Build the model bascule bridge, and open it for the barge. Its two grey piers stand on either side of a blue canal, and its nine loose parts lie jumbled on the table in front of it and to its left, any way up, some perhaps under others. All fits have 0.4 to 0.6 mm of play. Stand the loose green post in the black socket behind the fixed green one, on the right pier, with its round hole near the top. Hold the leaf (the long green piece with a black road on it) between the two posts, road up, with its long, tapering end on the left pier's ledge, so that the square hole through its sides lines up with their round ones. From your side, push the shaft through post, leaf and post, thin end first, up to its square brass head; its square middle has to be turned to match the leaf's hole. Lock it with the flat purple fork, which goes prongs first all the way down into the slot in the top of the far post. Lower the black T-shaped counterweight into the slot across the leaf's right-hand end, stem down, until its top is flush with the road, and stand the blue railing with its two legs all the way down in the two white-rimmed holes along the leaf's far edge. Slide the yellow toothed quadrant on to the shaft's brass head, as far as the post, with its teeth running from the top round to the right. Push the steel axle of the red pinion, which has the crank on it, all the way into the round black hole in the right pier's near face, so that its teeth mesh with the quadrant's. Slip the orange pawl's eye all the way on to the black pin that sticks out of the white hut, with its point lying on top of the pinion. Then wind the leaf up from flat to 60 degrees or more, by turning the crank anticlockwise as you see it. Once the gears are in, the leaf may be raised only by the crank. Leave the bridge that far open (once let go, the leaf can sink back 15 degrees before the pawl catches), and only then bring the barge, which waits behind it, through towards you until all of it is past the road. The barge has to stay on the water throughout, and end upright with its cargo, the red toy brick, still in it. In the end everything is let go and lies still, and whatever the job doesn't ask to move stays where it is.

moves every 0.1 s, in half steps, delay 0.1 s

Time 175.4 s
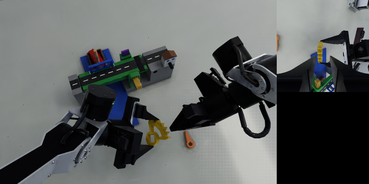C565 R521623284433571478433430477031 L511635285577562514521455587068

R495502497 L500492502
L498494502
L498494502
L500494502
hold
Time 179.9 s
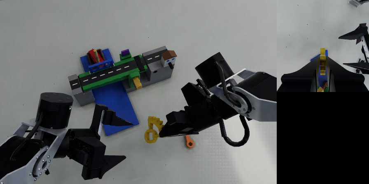C565 R514630283433572482429431488012 L491631277578560515521451584082

R493500515488516489490 L440530458
R493502515488518489490 L438528457
R493502515487518487490 L440528458
R492502517485520484490 L463516475496496499500
R489502522483524484490 L486506489
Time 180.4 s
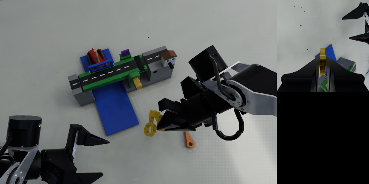C565 R513630288439578485421440512012 L478637269578561515521452585082

R488502524482526481490 L497500495
R488502524482526481490
R488500524482526481490
R488500524482528481490
R488502524484528482490
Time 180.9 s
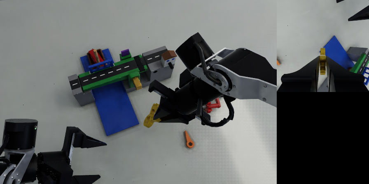C565 R511630293447584487419456539012 L478637269578560515520452585082

R488502524484526482490
R488502524482526481490
R488502524482526481490
R488502524482526481490
R488502524482528481490
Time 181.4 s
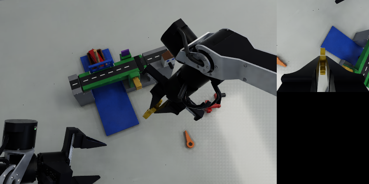C565 R509629300459590485428478566012 L478637268578560515520452585082

R488502526482528481490
R488504524482526481490
R488504524482526481490
R488504524480526481490
R488504526482526481490
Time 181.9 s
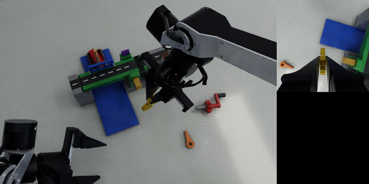C565 R508629305468593480444498583012 L478637268578560515520452585082

R487504530483526484490
R488504528488516489490
R490504526495506495490
R493506521
R496504518
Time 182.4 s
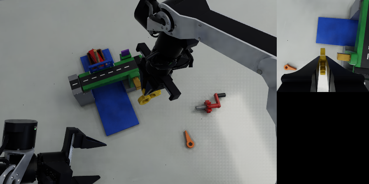C565 R505629310472593477454508588012 L478637268578560515520452585082

R498504516497504497490
R496504518
R496506518
R499506514
R503506507
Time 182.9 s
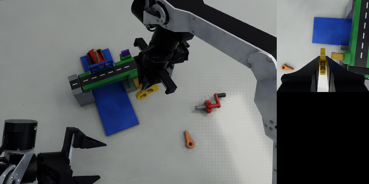C565 R503629314473593476455510589012 L478637268578560515520452585082

R503504503
R502504500
R502504500
R502504500
R502504500
hold
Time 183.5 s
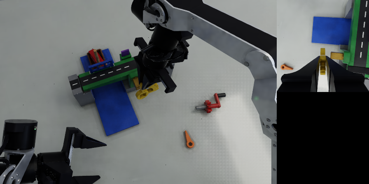C565 R504629314473593476456510589012 L478637268578560515520452585082

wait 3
R501496506500498498490
R501492513502496498490
R498494518
R496496516
R491502512
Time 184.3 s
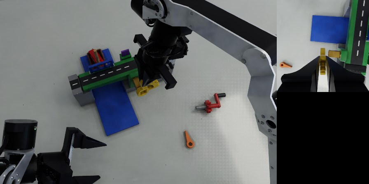C565 R504628316474594476455510589012 L478637268578560515520452585082

R486506507
R485510503
R484512496502500500490
R488506497509506504490
R490500500517512508490
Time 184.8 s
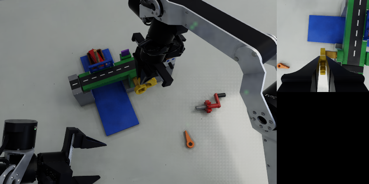C565 R502630318473594478457508590012 L478637268578560515520452585082

R500494500518514512490
R507494495513512515490
R503494497505508505490
R497494497497502493490
R490496498499494487490
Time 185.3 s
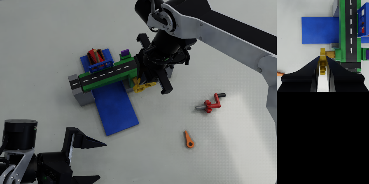C565 R502630318468594488465500594012 L478637268578560515520452585082

R491498502503490486490
R497498505504496499490
R498498508502502511490
R498496508502502511490
R500496502
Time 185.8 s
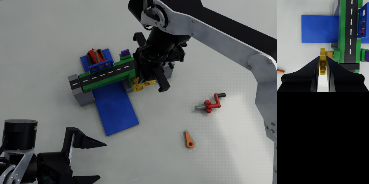C565 R501630319470595488463500593012 L478637268578560515520452585082

R498496502
R498496502
R498496502
R498496502
R498496500
hold
R498496500
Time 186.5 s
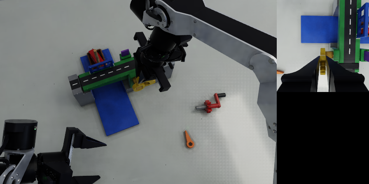C565 R501630319469594488463499593012 L478637268578560515520452585082

R500496500
hold
R496498509
R494500517
R493502523
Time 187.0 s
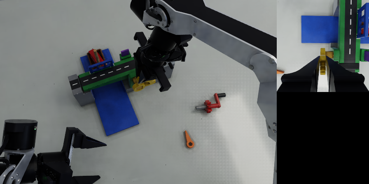C565 R501630320469594488462500593012 L478637268578560515520452585082

R493500521
R494500519
R494500519
R494500519
R495500515
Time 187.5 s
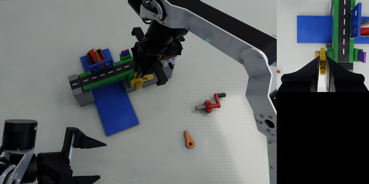C565 R500630324469594488462500593012 L478637268578560515520452585082

R498500510
R499498506
R499498506
R499500506
R499498506
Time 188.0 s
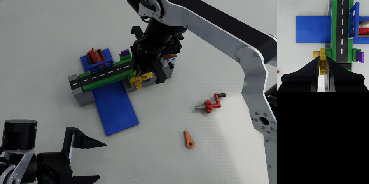C565 R499630324469594487462500593012 L478637268578560515520452585082

R499500506
R499500506
R499500506
R499500506
R499498506
R499498506
R499500504
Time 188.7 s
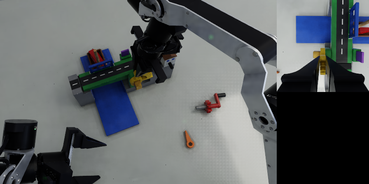C565 R499630324469594487462501593012 L478637268578560515520452585082

R497498503
R497498503
R499498504
R499498504
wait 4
R499500504502500500519
R499500504502500500519
R500500498500502500513
R505502487
R505504487495502497500
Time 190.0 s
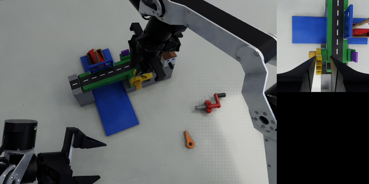C565 R498629326467594490462496593030 L478637268578560515520452585082

R505506487495502495500
R505506489495500495500
R516468493
R527432500
R529436507506488499500
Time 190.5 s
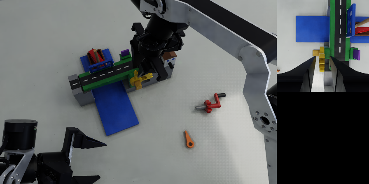C565 R501624325470594487462500593030 L478637268578560515520452585082

R530460505513478499500
R530490493512472494500
R532506487512468492500
R534516487512466491500
R534512487514466493500
